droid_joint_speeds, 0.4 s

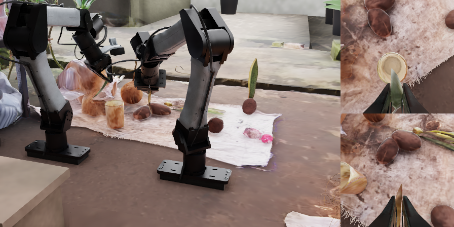R joints 50 74 49 -23 20 24, 269 11 158, 66 25 -70, 33 -94 -3, 10. L joints -1 67 61 -61 18 33, 259 165 190, 36 -32 -87, -61 -79 4, 15. Camera -894 -436 524, 90 29 -34, 31 -95 1

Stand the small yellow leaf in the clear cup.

[0.46, 0.46, 0.15, 0.89, 0.49, -0.29, 0.98, 1.16, -0.06, -0.33, -0.05, 1.01, 1.04, 0.90]
